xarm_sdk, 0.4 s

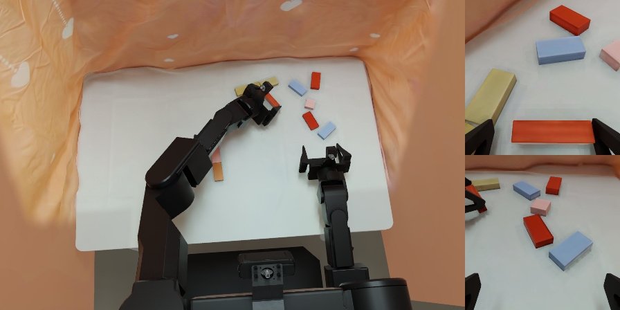R 437 -228 55, 93 0 -37, 0 -100 1, 99. L 623 -95 26, 50 -68 -53, -81 -59 -2, 79. Camera 79 51 1198, 30 -1 -95, -7 -100 -1
right.set_servo_cartesian([437.2, -228.4, 55.5, 178.6, -68.2, 1.5])
right.set_gripper_position(843)
left.set_servo_cartesian([623.3, -95.0, 25.7, -178.0, -58.0, -55.8])
left.set_gripper_position(669)

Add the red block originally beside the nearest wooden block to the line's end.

right.set_servo_cartesian([436.5, -229.1, 53.5, 178.6, -68.2, 1.5])
left.set_servo_cartesian([618.7, -95.6, 19.5, -179.2, -57.6, -55.3])
left.set_gripper_position(571)
